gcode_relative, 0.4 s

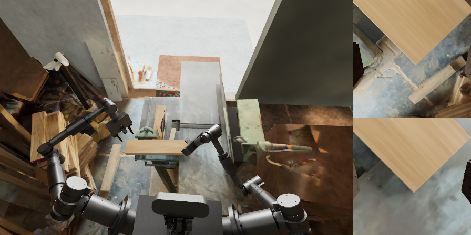R 425 -36 104, 22 26 -94, 76 -65 0, 78. L 474 374 106, -19 -23 -95, -76 65 -1, 78. Camera -92 12 1253, 54 3 -84, 7 -100 1

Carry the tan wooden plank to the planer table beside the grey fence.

T1 G91 G1 X0.5 Y0.1 Z-13.8 A-0.1 B0.1 C0.0 S78.0
T2 G91 G1 X-0.1 Y1.1 Z-15.1
